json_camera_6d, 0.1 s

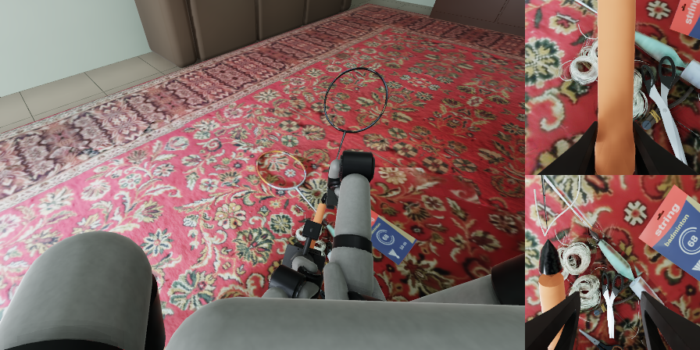R 228 87 736, 13 42 90, 97 12 -20, 49. L 132 223 749, 32 -1 95, 92 26 -30, 27. Base. Camera 795, -2 -69 -72
{"right": {"position": [0.228, 0.087, 0.736], "rotation": [0.192, -0.901, 0.388, 0.972, 0.121, -0.201], "gripper": 0.049}, "left": {"position": [0.132, 0.223, 0.749], "rotation": [0.246, -0.965, -0.095, 0.916, 0.263, -0.303], "gripper": 0.027}, "base": [0.000, 0.000, 0.000]}

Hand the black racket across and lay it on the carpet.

{"right": {"position": [0.240, 0.088, 0.737], "rotation": [0.106, -0.909, 0.402, 0.987, 0.047, -0.153], "gripper": 0.049}, "left": {"position": [0.092, 0.230, 0.748], "rotation": [0.242, -0.969, -0.049, 0.934, 0.247, -0.259], "gripper": 0.000}, "base": [0.000, 0.000, 0.000]}
